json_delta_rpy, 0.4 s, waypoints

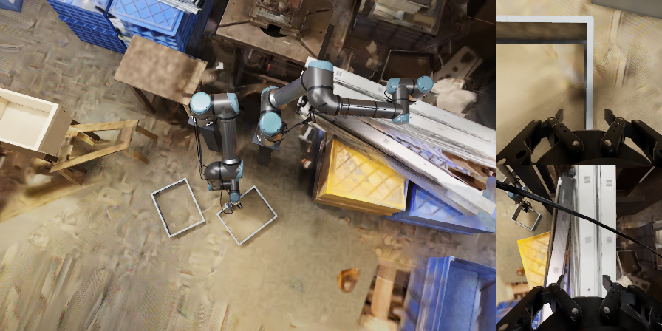R 301 -837 1025, 0 -1 -100, 99 -12 0, 82. L -381 -93 49, 0 0 -100, 59 81 0, 88. Camera -596 -256 3012, 17 5 -98, 29 -96 0

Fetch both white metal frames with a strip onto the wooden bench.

{"right": {"position": {"x": 0.1, "y": -0.5, "z": -0.5}, "rotation": {"roll": 0.4, "pitch": 0.0, "yaw": -0.7}}, "left": {"position": {"x": 0.2, "y": -0.4, "z": -0.9}, "rotation": {"roll": 0.1, "pitch": 0.0, "yaw": 0.2}, "grip": 0.54}}
